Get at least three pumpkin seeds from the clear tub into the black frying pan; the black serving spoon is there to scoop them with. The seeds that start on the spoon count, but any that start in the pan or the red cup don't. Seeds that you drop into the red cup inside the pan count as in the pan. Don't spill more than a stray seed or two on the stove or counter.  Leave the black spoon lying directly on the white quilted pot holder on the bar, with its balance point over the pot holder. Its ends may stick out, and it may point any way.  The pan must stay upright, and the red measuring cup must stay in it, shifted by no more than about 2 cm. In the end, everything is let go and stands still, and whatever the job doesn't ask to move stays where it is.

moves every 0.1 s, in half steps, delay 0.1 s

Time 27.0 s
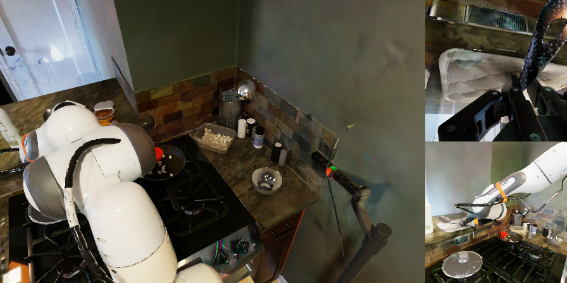C541 R356673454455573552425500434016e446588335

R504502498
R502502498
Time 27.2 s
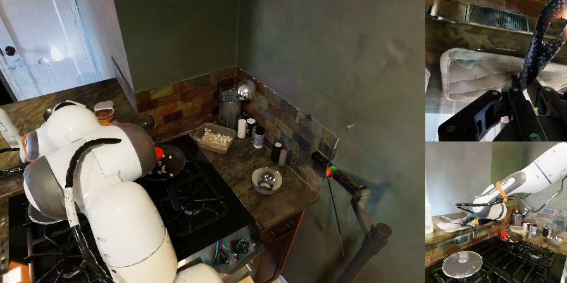C541 R356674454455573552425500434016e446588335

R502502498
R502500498
R504500498
R504500498
R504500498500500502524
R504500498500500502524
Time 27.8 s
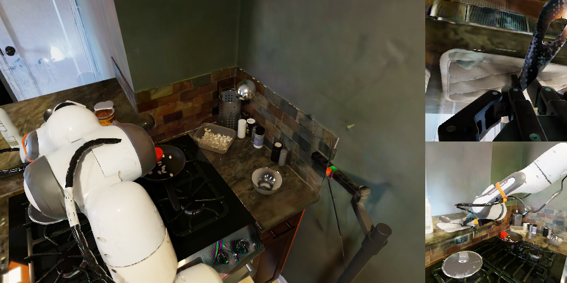C541 R356673454454572552425500434019e446588335

R504500496502500500524
R504502496500500500516
